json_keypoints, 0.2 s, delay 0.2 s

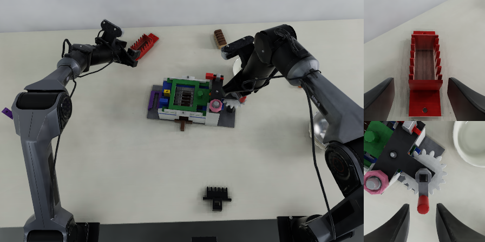R 350 -160 178, 10 7 -99, 43 -90 -2, 28. L 594 181 50, 60 -48 -64, -63 -78 0, 58. Camera -17 -1 830, 40 1 -92, -2 -100 -2
{"right": {"points": [337.7, -168.6, 297.0, 339.8, -138.7, 178.4, 360.5, -182.0, 177.5]}, "left": {"points": [522.2, 239.3, 126.9, 569.7, 151.0, 50.5, 618.4, 211.3, 50.3]}}

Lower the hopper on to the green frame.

{"right": {"points": [337.8, -168.9, 297.0, 339.8, -138.8, 178.4, 360.7, -182.5, 177.5]}, "left": {"points": [536.3, 227.5, 106.8, 583.2, 139.7, 29.6, 631.4, 199.1, 29.2]}}
